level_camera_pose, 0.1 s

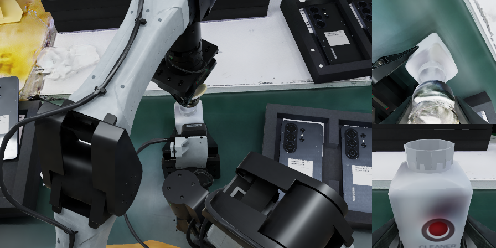R -41 723 392, -3 12 99, 100 -1 3, 51. L -39 619 412, 0 100 0, 56 0 83, 36. Camera 764, -6 87 49, 100 7 0
R490681348497512599600499503051 L490655353500600500556500583036

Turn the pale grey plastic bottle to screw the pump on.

R490681348497512599600499503041 L490659353500600499556501583026
